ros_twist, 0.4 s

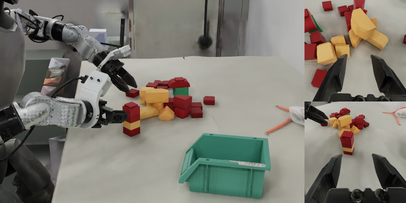R 278 -104 97, 58 72 -38, 78 -63 -2, 52. L 321 159 60, 70 -36 -62, -45 -90 2, 42. Camera 307 -1015 516, 6 92 -39, 100 -6 0

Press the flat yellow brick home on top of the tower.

right_twist: {linear: {x: 0.000, y: 0.002, z: 0.000}, angular: {x: 0.01, y: 0.00, z: 0.00}}
right_gripper: {position: 0.052}
left_twist: {linear: {x: 0.002, y: 0.011, z: -0.029}, angular: {x: 0.03, y: 0.03, z: 0.03}}
left_gripper: {position: 0.042}
